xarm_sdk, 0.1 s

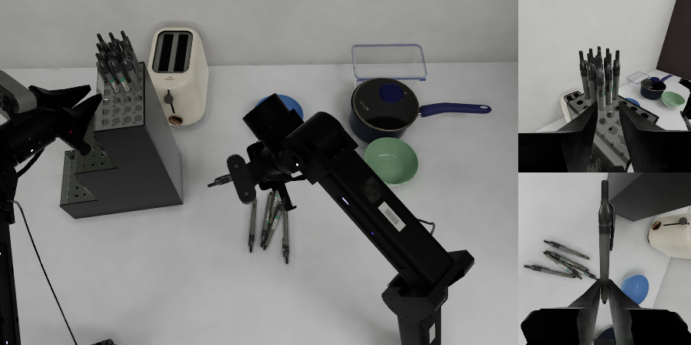R 343 8 226, 29 33 -90, 86 32 40, 9. L 395 273 386, 77 -61 -20, -62 -79 0, 25. Camera 0 0 902, 44 1 -90, 0 -100 -1
right.set_servo_cartesian([342.7, 7.6, 226.0, 156.0, -10.8, 115.3])
right.set_gripper_position(90)
left.set_servo_cartesian([395.0, 272.6, 385.8, 179.1, -78.6, -37.3])
left.set_gripper_position(241)

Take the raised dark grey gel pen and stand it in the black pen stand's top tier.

right.set_servo_cartesian([333.2, 3.1, 239.6, 157.3, -17.8, 105.5])
right.set_gripper_position(0)
left.set_servo_cartesian([361.0, 256.0, 392.4, 171.2, -78.0, -30.1])
left.set_gripper_position(250)
